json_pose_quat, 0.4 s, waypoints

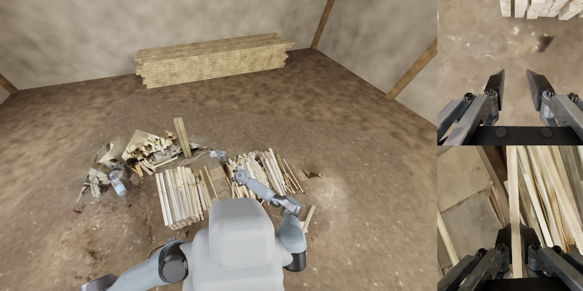R 582 -87 163, 35 15 -93, -8 -98 -19, 12. L 144 369 111, 40 13 -91, 29 -96 0, 29. Camera -67 44 1472, 63 -2 -78, -7 -100 -3
{"right": {"position": [0.582, -0.087, 0.163], "rotation": [0.085, -0.979, 0.056, -0.174], "gripper": 0.012}, "left": {"position": [0.144, 0.369, 0.111], "rotation": [0.034, -0.966, -0.142, -0.214], "gripper": 0.029}}

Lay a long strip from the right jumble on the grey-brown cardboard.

{"right": {"position": [0.631, -0.026, 0.156], "rotation": [0.104, -0.980, -0.027, -0.165], "gripper": 0.000}, "left": {"gripper": 0.030}}
